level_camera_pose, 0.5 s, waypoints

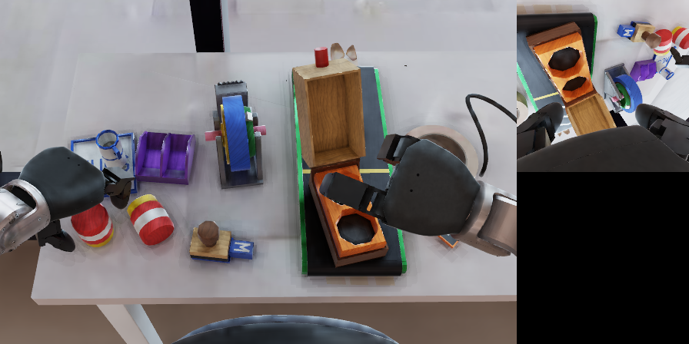R 108 546 298, -48 73 49, -87 -47 -14, 75, tips -16 31 128, -18 117 126, -47 34 57. L -203 658 312, 19 97 -18, 70 -1 71, 64, tips 31 40 121, 33 115 127, 51 33 44. Camera 694, 0 86 51, 100 0 0
R527636324452573549413453486075t500500500i500500500m500500500 L449665328519597482570499571064t500500500i500500500m500500500

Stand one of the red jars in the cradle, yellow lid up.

R527636324452573549413453486080t500501500i500499500 L449665328519596482570499571010t497511500i498489500
